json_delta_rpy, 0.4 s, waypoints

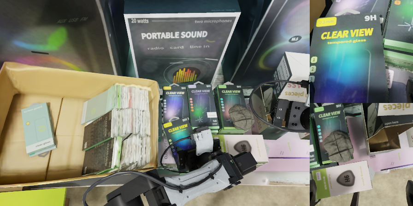R 272 -357 998, 47 -12 -87, -25 -97 0, 98. L 264 -113 803, 71 25 -66, 26 -96 -9, 97. Camera 48 23 1537, 47 -3 -88, -5 -100 0

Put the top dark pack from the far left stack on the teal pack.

{"right": {"position": {"x": 0.0, "y": -0.1, "z": -0.2}}, "left": {"position": {"x": 1.9, "y": 5.3, "z": 0.3}, "rotation": {"roll": 0.7, "pitch": -1.5, "yaw": 0.5}, "grip": 1.00}}
